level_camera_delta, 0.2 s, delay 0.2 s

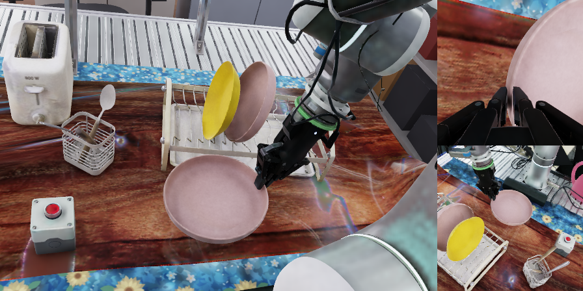R 215 609 557, -28 95 -11, -88 -30 -37, 3. Camera 732, 14 68 72, 98 -20 0

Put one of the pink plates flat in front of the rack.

R517553501497502509497
